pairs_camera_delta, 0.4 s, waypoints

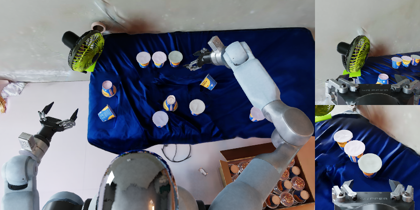R 150 -213 1260, -53 -6 85, 60 -73 32, 82. L -360 0 1037, 27 -71 65, 96 25 -13, 104. Camera 1159, 0 -41 -91

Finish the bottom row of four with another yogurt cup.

R: position x=+110 y=+90 z=-58 rotation rx=-0.1 ry=+2.9 rz=+7.1 grip=+1
